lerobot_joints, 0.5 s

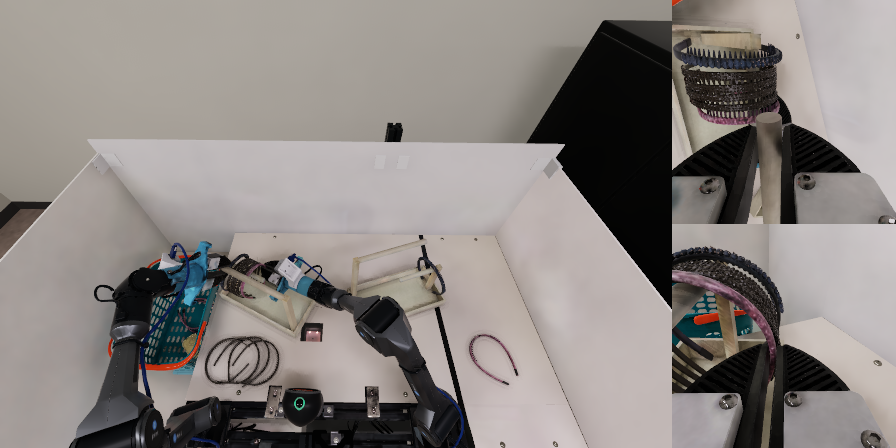R joints 41 133 -81 -29 -40 15, 418 195 100, 48 86 -18, 88 -47 8, 5. L joints 17 71 -63 -35 57 -34, 334 274 242, 63 -31 -72, 64 -31 70, 17. Camera -61 -38 923, 64 0 -77, 1 -100 1
{"right_j1.pos": 41.5, "right_j2.pos": 132.6, "right_j3.pos": -80.5, "right_j4.pos": -29.4, "right_j5.pos": -40.2, "right_j6.pos": 15.5, "right_grip.pos": 5, "left_j1.pos": 16.8, "left_j2.pos": 70.8, "left_j3.pos": -63.1, "left_j4.pos": -35.5, "left_j5.pos": 57.5, "left_j6.pos": -34.2, "left_grip.pos": 18}

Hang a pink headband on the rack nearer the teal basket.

{"right_j1.pos": 41.3, "right_j2.pos": 132.8, "right_j3.pos": -80.8, "right_j4.pos": -30.1, "right_j5.pos": -39.4, "right_j6.pos": 16.1, "right_grip.pos": 17, "left_j1.pos": 16.8, "left_j2.pos": 70.8, "left_j3.pos": -63.1, "left_j4.pos": -35.5, "left_j5.pos": 57.5, "left_j6.pos": -34.2, "left_grip.pos": 0}
